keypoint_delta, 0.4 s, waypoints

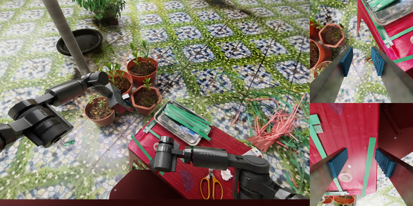R 43 766 186, 2 100 1, -71 2 -70, 53. L -147 695 483, 42 89 19, 41 0 -91, 35. Base. Camera 815, 0 81 59, 100 0 0

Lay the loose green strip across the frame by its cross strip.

R478495491503502500491500500 L500500500502500496498500504 B500500500
